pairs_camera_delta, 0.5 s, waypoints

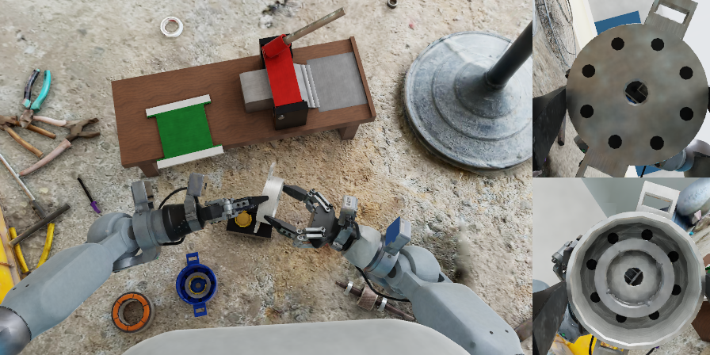R 12 42 958, -89 -45 -8, 25 -64 73, 86. L 3 38 958, 97 -25 -6, -8 -5 -100, 86. Camera 1197, 0 -29 -96

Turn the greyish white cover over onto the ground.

R: position x=-1 y=+0 z=+0 rotation rx=+0.1 ry=+0.0 rz=+0.1 grip=-40 | L: position x=+0 y=+0 z=+0 rotation rx=-0.1 ry=+0.1 rz=+0.1 grip=+15
